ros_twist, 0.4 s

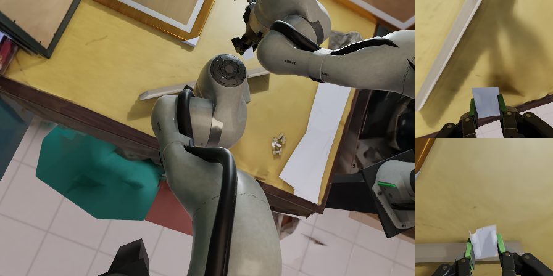R 553 -119 76, -2 0 -100, 3 -100 0, 36. L 413 87 95, 0 1 -100, -82 -57 0, 34. Camera 264 288 1014, 7 -21 -98, -34 -93 17

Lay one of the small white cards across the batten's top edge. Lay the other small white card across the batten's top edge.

right_twist: {linear: {x: -0.050, y: -0.002, z: 0.005}, angular: {x: -0.01, y: 0.00, z: -0.09}}
right_gripper: {position: 0.026}
left_twist: {linear: {x: 0.083, y: 0.046, z: -0.009}, angular: {x: -0.01, y: -0.01, z: 0.69}}
left_gripper: {position: 0.024}
